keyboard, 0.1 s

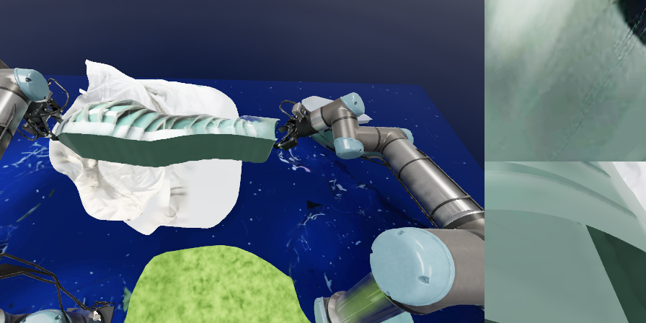R 179 702 605, -62 77 18, 31 3 95, 87. L -605 660 564, 20 98 -1, -3 -1 -100, 64. Camera 996, 5 82 57, 100 -6 0

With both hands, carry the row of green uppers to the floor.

R> d5 s1 L> d5 f1 x39
